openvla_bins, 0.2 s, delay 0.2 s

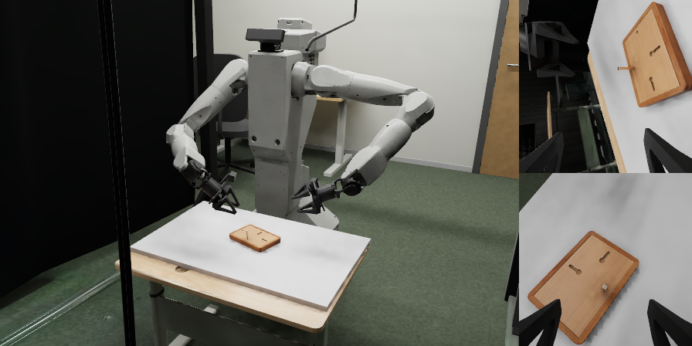R -92 130 1736, 75 65 14, -13 35 -93, 69. L 140 115 1727, -93 35 15, 38 80 46, 64. Camera 871, 0 -94 -34

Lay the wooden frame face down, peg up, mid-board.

done
